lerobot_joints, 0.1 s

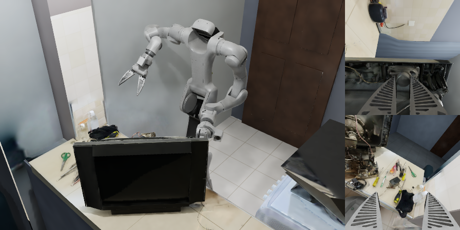R joints -138 -61 66 -167 115 -64 -56, 366 -269 320, 76 1 -65, 32 -88 36, 119. L joints 111 0 2 -126 -84 -28 11, 536 408 293, 88 47 -1, 1 0 100, 33. Camera 1511 1123 1347, -61 -55 -56, -67 74 0
{"right_j1.pos": -138.2, "right_j2.pos": -60.8, "right_j3.pos": 65.7, "right_j4.pos": -167.1, "right_j5.pos": 114.8, "right_j6.pos": -64.0, "right_j7.pos": -55.8, "right_grip.pos": 99, "left_j1.pos": 111.0, "left_j2.pos": -0.5, "left_j3.pos": 1.5, "left_j4.pos": -125.9, "left_j5.pos": -84.0, "left_j6.pos": -28.3, "left_j7.pos": 10.7, "left_grip.pos": 28}

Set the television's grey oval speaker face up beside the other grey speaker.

{"right_j1.pos": -138.2, "right_j2.pos": -60.8, "right_j3.pos": 65.7, "right_j4.pos": -167.1, "right_j5.pos": 114.8, "right_j6.pos": -64.0, "right_j7.pos": -55.8, "right_grip.pos": 99, "left_j1.pos": 110.6, "left_j2.pos": -0.1, "left_j3.pos": 1.7, "left_j4.pos": -128.9, "left_j5.pos": -82.4, "left_j6.pos": -28.2, "left_j7.pos": 14.4, "left_grip.pos": 20}
